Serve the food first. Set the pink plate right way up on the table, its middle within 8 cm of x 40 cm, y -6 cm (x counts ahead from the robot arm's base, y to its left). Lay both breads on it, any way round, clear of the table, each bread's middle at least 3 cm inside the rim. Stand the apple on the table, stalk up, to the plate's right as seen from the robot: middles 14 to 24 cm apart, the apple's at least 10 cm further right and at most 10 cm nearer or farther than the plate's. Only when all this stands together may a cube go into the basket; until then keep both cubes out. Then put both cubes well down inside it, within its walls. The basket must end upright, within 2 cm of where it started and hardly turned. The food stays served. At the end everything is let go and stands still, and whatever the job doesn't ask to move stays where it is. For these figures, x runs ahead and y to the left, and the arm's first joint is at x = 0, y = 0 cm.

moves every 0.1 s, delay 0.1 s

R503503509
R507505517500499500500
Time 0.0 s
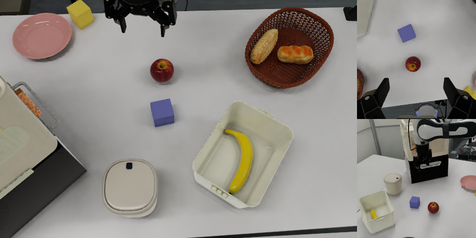C566 R481639369502600499401502514088e482583489

R510514526500498500500
R513520532
R512528533499497501500
R511533532499497501500
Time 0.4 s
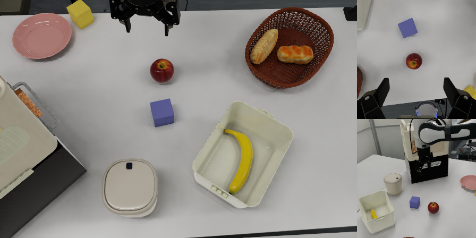C566 R484644374502600501401502512088e482582492

R508538529498497501500
R506540525498497501500
R504542523498497502500
R503542521498497502500
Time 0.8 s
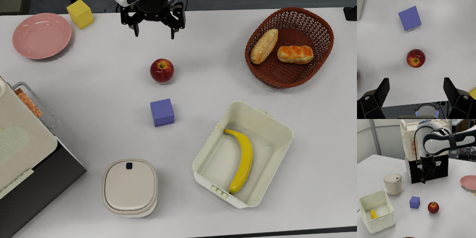C566 R487655380502600501401502510088e482580499

R502542518498496502500
R502541516498496502500
R501541514498496501500
R501540513498495501500
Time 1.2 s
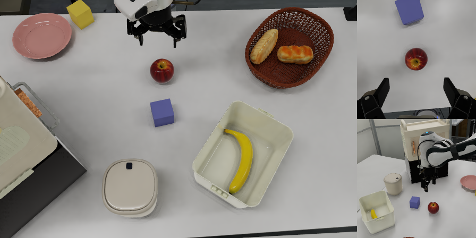C566 R488669384502600502400502508088e482580501

R500540512498495501500
R501539510498495501500
R500528507499495501500
R500525504499496501500
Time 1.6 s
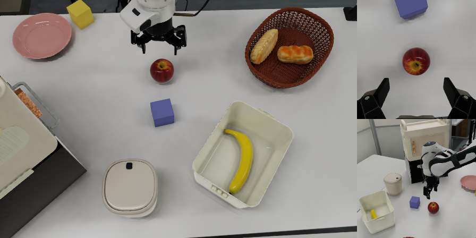C566 R489681387502600502400502506088e482580500

R500522502499496501500
R500522500498496501500
R500521500498496501500
R500518500499497501500
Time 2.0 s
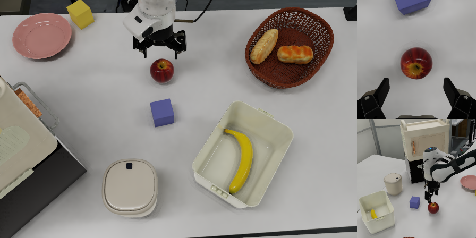C566 R489688388502600502400501504088e482580499

R499514500499497501500
R499511499499497501500
R499510498498497501500
R499510498498497501500
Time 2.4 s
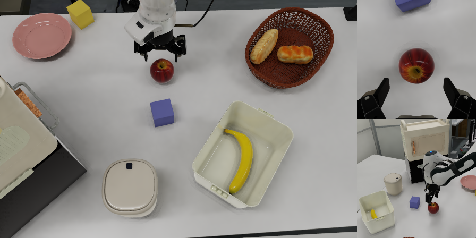C566 R489693389501600502400501504088e482580498

R500510499499498501500
R500508499
R500505498
R499503497498498501500
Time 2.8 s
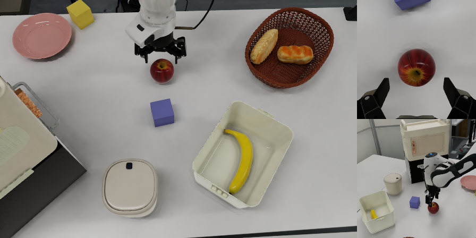C566 R489695389501600502400501503088e483581497

R499501497498498501500
R499500498498498501500
hold
hold
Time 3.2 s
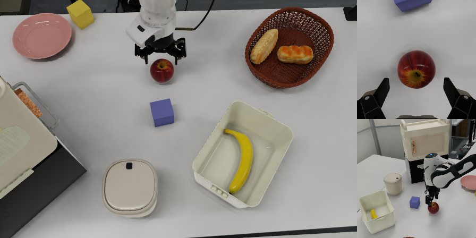C566 R489696388501600501400501503088e483581497

hold
hold
hold
R499509501
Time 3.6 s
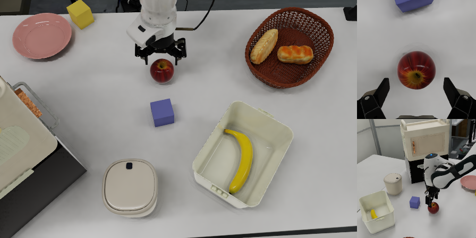C566 R489696388500600500400500502088e483581497

R500520501
R499531501
R499540500
R500537499
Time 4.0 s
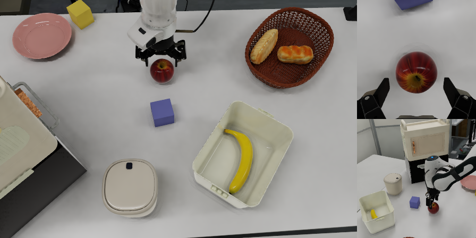C566 R489700389501600500400501501088e483581496

R500530498
R500519497
R500510497
R500504497501500500460
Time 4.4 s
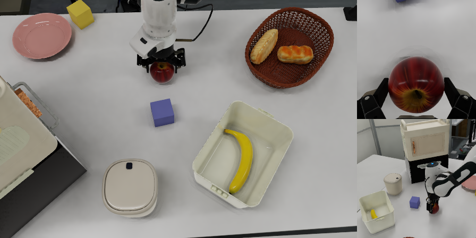C566 R489709389500600500400500501088e483583491

R500502498501500500460
R500502498501500500460
R499503498501500500460
R499497498501500500460
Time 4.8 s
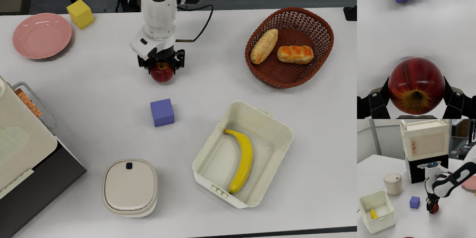C566 R489709389500600500400500501077e483583491

R499491498501500500460
R499479498
R499467499
R499462501
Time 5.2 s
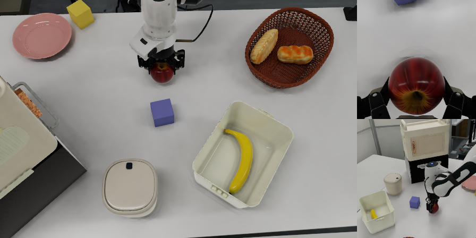C566 R489708388500600500400500501077e483583491

R499461503
R499470505
R499480505
R499488506
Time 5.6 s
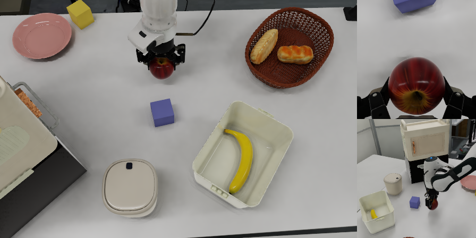C566 R489700387500600499400500501077e483581494

R499492505
R499493505
R499493505
R499492504
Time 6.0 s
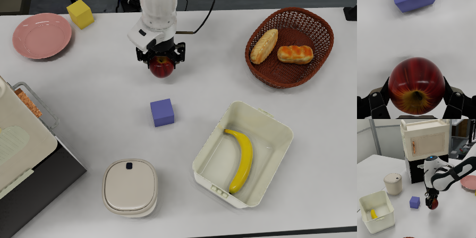C566 R489699388500600500400500501077e483581495

R499493502
R499495501
R499498500
hold
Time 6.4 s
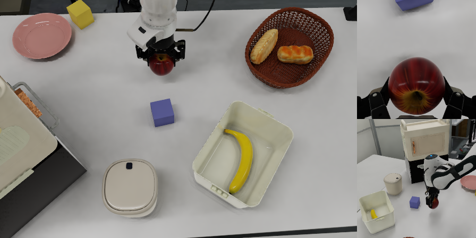C566 R489697389500600501400500501077e483581496

R499502500
R499502500
R500502500
R500502500
R500502500
R500502500
R500502500
R500502500
R490502502
R479502503
R465502505
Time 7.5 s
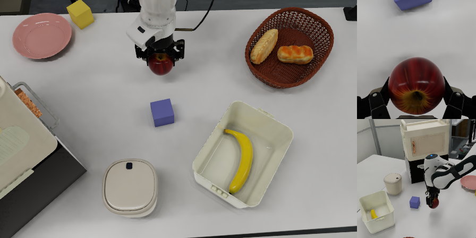C566 R488697389500600501400500501077e482581497

R456501507
R451499509
R451498510
R452497510
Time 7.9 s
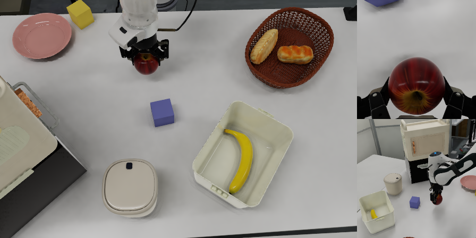C566 R475698390500600502400500501077e480581497

R453496510
R454496511
R454496511
R454498510
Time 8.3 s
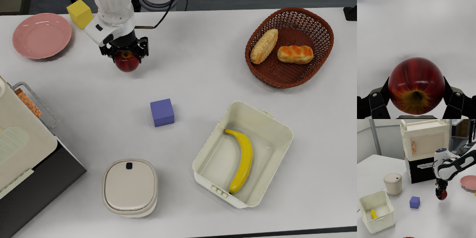C566 R460698393500600502400500501077e478581497

R454499510
R454501509
R454503508
R456507506
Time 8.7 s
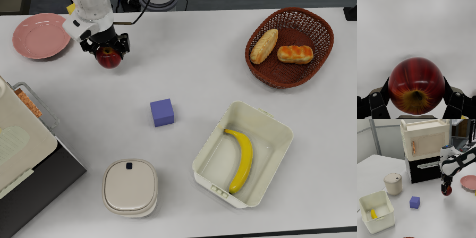C566 R446698396501600503400500501077e476581498

R461511504
R468512500
R478516496
R486518494497501500490
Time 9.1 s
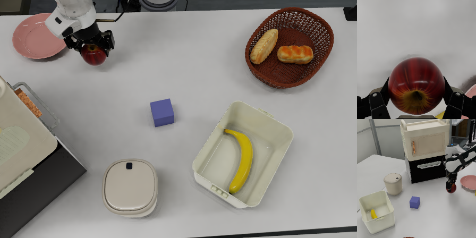C566 R434700400500600503400500501077e474581497

R491518492497501500490
R494517492497501500490
R495515493497501499490
R496513494497501499490
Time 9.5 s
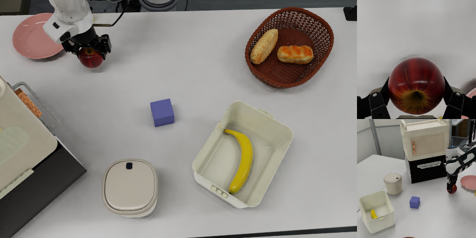C566 R432705400500600504400500501077e473582494

R497512494496501499490
R498511494496501499490
R499509494496501499490
R499507494497501500490
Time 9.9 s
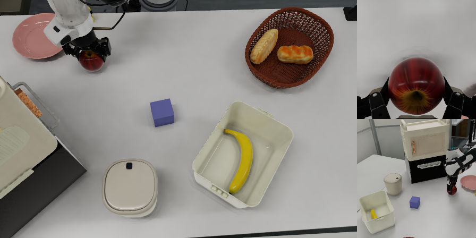C566 R431708400500600504400500500077e472583492

R499505494497501500490
R499504494497501500514
R499503494496501500512
R499503494496501500512
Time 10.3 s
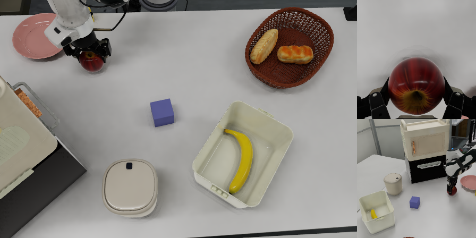C566 R431709400500600504400500500079e472583491

R499503494497501500508
R499503495497501499500
R499502496
R500502497
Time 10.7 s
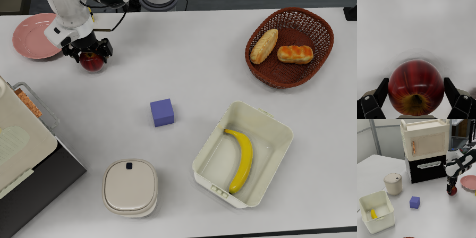C566 R431709399500600502400500501088e472583491

R500501498
R502500499
R502500499
hold
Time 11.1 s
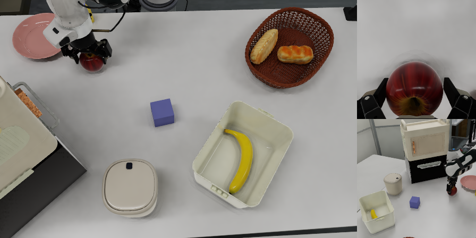C566 R430710398501600501400501501088e472583491

hold
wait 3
R500490500
R500479500
R500465501
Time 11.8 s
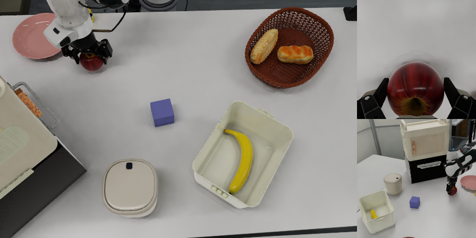C566 R431710398501600500400501501088e472583491

R500452502
R497446509502502508460
R493444515503504515460
R487453525504507522460
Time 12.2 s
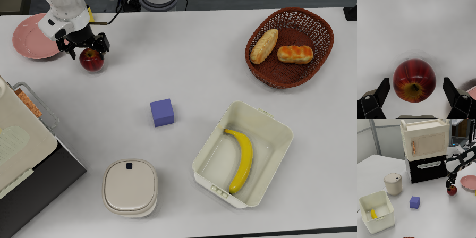C566 R429700397498600499400498501079e473582496

R484462533504508525460
R480476540504509527473
R478487545504510528479
R477499545503510528494
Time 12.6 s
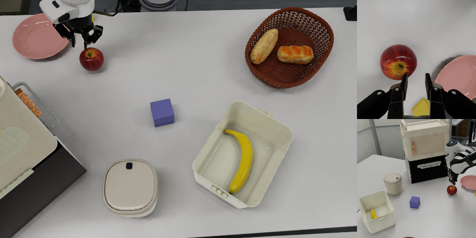C566 R424690403474597503404474505030e475579505

R477506544502510528500
R482504533501508521500
R485507527501507519500
R485506521500507518500
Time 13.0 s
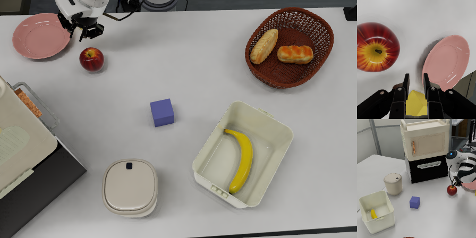C566 R419694413453588508413452509027e476579508

R485507519500506518500
R486506515500506516500
R488506512500505512500
R488504508500504509500
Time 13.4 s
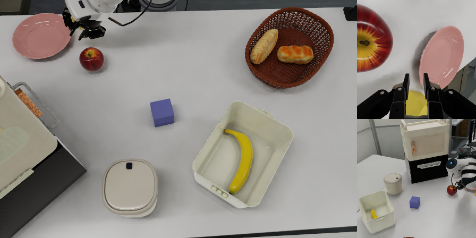C566 R417698418442581510420442511027e476579507

R488503507500504507500
R489502506500503506500
R489502505499503505500
R490503504499502505500
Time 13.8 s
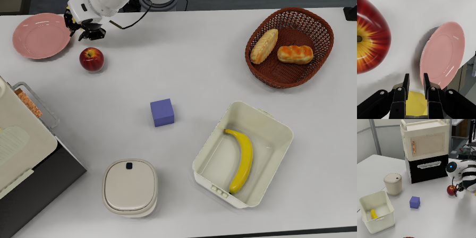C566 R415701420440579512422439512027e476579506

R490502503499502505500
R492501502498502504500
R492499500498502504500
R493497499498502504500
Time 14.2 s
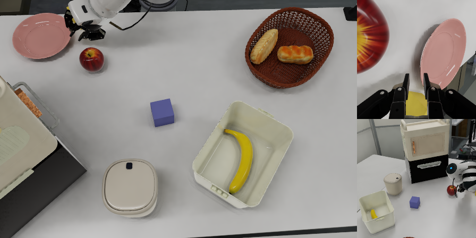C566 R415702421440579513422438512027e476579505

R493496499498501504500
R493496499498501504500
R493496499498501504500
R495497499498501503500
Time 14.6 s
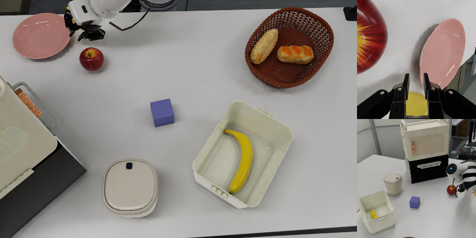C566 R414702421439578513423437512027e476579504

R497498499
hold
hold
hold
